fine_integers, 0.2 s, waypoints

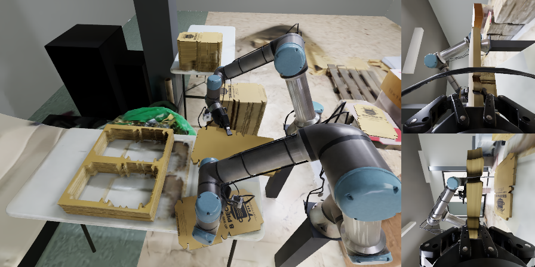R 454 -9 228, -35 94 0, 0 0 -100, 21. L 446 167 234, -29 -96 0, -1 0 -100, 55. Camera 519 698 948, 7 -70 -71, -100 -10 0
45423,-887,22779,-15534,-2777,2755,2097,44601,16690,23432,-3004,-20587,20610,5454

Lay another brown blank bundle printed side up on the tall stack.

45529,-1319,22895,-15527,-2785,2762,39,44818,17095,23447,-3006,-20590,20612,5484
